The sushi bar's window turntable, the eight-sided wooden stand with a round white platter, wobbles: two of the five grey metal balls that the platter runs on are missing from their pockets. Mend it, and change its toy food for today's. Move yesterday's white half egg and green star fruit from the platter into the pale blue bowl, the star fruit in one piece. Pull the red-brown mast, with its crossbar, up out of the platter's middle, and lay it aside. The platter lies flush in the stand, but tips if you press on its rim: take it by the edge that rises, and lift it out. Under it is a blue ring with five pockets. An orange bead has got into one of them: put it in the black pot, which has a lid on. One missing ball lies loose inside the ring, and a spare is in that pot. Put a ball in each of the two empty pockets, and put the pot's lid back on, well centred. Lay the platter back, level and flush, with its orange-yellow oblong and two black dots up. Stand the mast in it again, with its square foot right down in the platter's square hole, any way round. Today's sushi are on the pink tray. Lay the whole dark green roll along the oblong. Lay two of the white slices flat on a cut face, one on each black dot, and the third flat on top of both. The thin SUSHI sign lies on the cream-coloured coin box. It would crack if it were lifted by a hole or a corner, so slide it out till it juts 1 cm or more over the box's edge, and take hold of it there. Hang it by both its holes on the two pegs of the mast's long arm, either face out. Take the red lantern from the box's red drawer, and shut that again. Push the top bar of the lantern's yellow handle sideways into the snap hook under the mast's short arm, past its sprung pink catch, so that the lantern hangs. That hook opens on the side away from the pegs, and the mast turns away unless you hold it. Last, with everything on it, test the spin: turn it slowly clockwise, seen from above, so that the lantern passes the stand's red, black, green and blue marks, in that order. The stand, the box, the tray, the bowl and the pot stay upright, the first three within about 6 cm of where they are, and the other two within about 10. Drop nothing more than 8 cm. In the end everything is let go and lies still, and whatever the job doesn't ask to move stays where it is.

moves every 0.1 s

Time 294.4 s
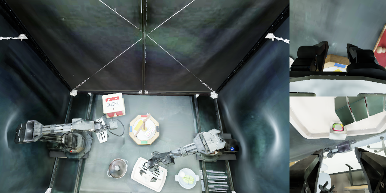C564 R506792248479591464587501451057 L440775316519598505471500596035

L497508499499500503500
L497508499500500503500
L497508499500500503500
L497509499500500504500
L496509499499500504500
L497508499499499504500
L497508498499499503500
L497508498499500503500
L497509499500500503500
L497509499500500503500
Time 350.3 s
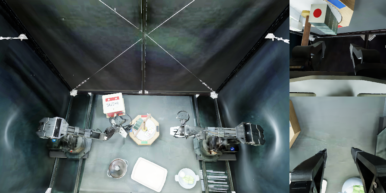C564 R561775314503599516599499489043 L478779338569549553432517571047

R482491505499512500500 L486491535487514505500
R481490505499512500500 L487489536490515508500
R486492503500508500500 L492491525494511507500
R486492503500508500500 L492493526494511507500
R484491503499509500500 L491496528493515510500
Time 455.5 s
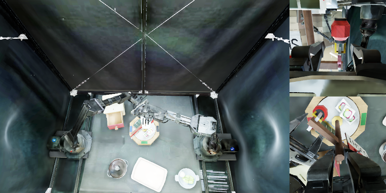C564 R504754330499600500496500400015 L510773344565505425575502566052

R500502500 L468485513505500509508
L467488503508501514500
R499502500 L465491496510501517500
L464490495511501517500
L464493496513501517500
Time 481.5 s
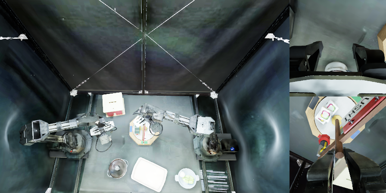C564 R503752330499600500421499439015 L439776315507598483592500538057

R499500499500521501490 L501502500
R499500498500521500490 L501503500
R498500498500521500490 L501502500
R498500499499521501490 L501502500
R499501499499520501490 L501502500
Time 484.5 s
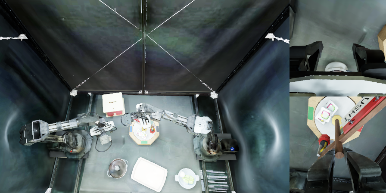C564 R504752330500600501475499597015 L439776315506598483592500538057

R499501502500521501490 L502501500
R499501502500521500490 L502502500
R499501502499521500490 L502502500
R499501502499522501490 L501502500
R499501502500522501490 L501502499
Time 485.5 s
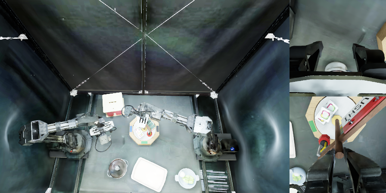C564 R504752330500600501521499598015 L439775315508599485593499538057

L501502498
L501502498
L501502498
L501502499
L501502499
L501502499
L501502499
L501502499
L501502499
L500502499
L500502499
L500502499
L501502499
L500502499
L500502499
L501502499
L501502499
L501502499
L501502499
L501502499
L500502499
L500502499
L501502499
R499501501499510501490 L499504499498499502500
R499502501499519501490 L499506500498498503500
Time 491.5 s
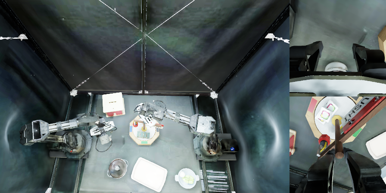C564 R503752330499600499551500414015 L439776315506598483592501539057

R500500497500521501490
R500501497500520500490
R500499496500520501490
R500500498501512500490 L501499500501500500500
R499499500501504500490 L501497500502501499500
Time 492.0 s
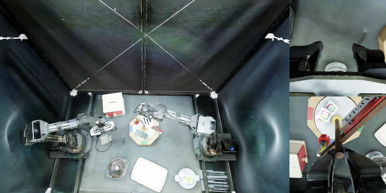C564 R503752330499600499527500404015 L439776315506598483592501539057

L502496500
L502497499
L501498498
L501497498
L502498499
L501498499
L501498499
L502498499
L501498498
L501498499
L502498499
L501498499
L501498499
L501498498
L502498499
L501498499
L502498499
L502498498
L501498498
L501498499
L502498499
L502498498
L502498499
L501498499
L501498499
L501498499
L501498499
L502498499
L502498499
L501498499
L501498499
L502498499
L501498499
L501498499
L501498498
R500502499500500500523 L502498499
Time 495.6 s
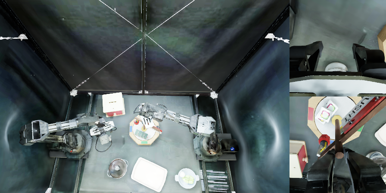C564 R503752330499600500527500404017 L439776315506599484592500538057

R500502499500500500523 L501498499
R500503499500500500517 L502498499
R501502498 L501498498
R502503498 L501498499
R502503498 L501498499
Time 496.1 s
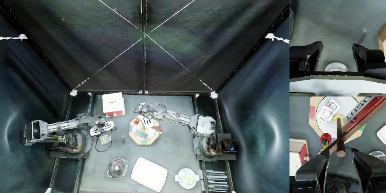C564 R502752331498600501527502404035 L439776315506599484592500538057

R502494497 L501498499
R501483498 L502498499
R502476498 L502498499
R502475496499499499500 L501498498
R516481493500493499500 L501498498
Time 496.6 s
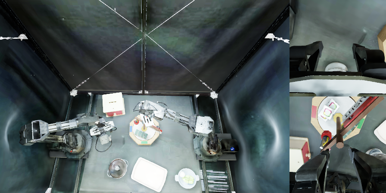C564 R503745331499600501528501404035 L439776315506599484592500538057

R530489489501487498500 L501498499
R529490489501489499500 L501498499
R532492487501487500500 L502498499
R537498487502484500500 L502498499
R532499489502487500500 L501498499
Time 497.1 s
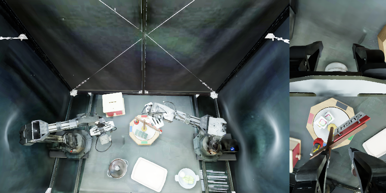C564 R516743327500600504545504411035 L439776315506599484592500538057

R532503488502486500500 L501498499
R536508486502483500500 L501498499
R530506489501486500500 L502498499
R530511489501485500500 L502498499
R533517489502482499500 L501498499
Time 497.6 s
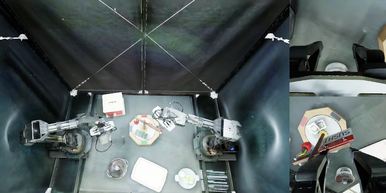C564 R529746324499600508563507423035 L439776315506599484592500538057

R526514490502486499500 L502498499
R524516491502487498500 L501498499
R525520492502485497500 L501498499
R528524491502483497500 L502498499
R529527490501482496500 L502498499
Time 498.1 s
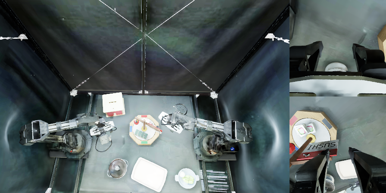C564 R540753321499599512579508440035 L439776315506599484592500538057

R529529490501481495500 L501498499
R530532490502481495500 L501498499
R530533490502480495500 L501498499
R529534490501480495500 L502498499
R528532491501481495500 L501498499
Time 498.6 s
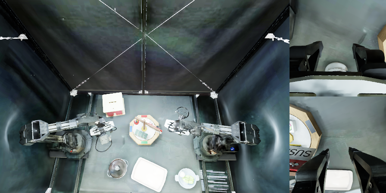C564 R551765317500599515594505465035 L439776315506599484592500538057

R524529492501484495500 L501498499
R520524493501486495500 L501498499
R517520494500488496500 L501498499
R515517495500490497500 L501498499
R513515496500492497500 L502498499
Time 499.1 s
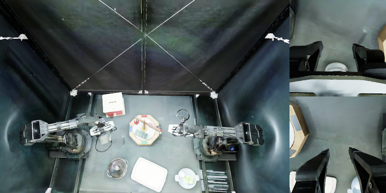C564 R558772316501599517598502483035 L439776315506599484592500538057

R511514496500493497500 L502498499
R510513496500494496500 L501498499
R510512496500495496500 L501498499
R509510496499496497500 L501498499
R508510497499495497500 L501498499
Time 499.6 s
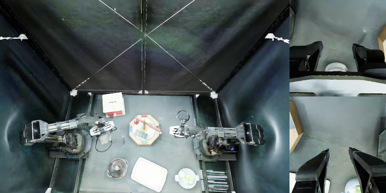C564 R560775315501598518599501489035 L439776315506599484592500538057

R507509497499496498500 L501498499
R505506497 L502498499
R503503498500500498500 L501498498
R503503498 L502498499
R503504498 L502498499
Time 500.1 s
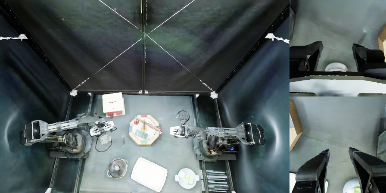C564 R561775315501598518600501491035 L439776315506599484592500538057

R503504498 L501498499
R502504498 L502498499
R502504498 L501498499
R502504498 L502498499
R503504498 L502498499
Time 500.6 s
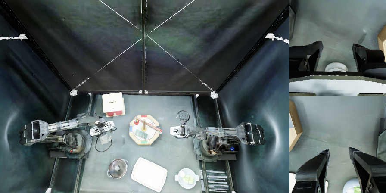C564 R561775315501598518600501491035 L439776315506599484592500538057

R503504498 L502498499
R502504498 L501498499
R502504498 L501498499
R502504498 L502498499
R503504498 L502498499
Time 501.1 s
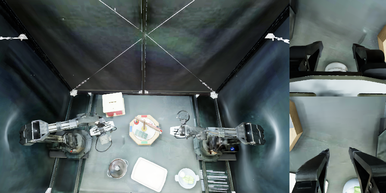C564 R561775315501598518600501491035 L439776315506599484592500538057

R502504498 L501498499
R502504498 L501498499
R502504498 L501498499
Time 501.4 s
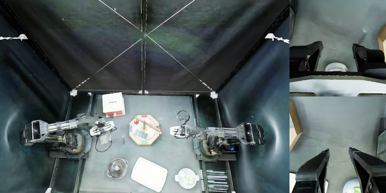C564 R561775315501598518600501491035 L439776315506599484592500538057

R503504498 L501498498
R502504498 L501498499
R502504498 L501498499
R502504498 L501498499
R502504498 L501498499
R502504498 L501498499
R503504498 L502498499
R502504498 L501498499
R502504498 L501498499
R503504498 L502498499
R503504498 L501498499
R502504498 L502498499
R502504498 L501499499
R502504498 L501498499
R502504498 L502498499
R503504498 L502498499
R503504498 L501498498
R502504498 L501498499
R502504498 L502498499
R502504498 L502498499
R502504498 L501498499
R502504498 L501498499
R502504498 L501498499
R502504499 L502497499
R503504499 L501498498
R502504498 L501498499
R502504499 L502498499
R503504499 L501498499
R502504498 L501498499
R502504499 L501498498
R501503498 L502498499
R502504499 L501498499
R502504498 L501498499
R502504499 L502498499
R502504498 L502498499
R502504498 L502498498
R502504499 L502498499
R502504498 L501498499
R503504498 L501498499
R502504499 L501498499
R502504499 L501498498
R502504498 L501498499
R502504498 L502498499
R502504499 L501499499
R502503498 L502498499
done
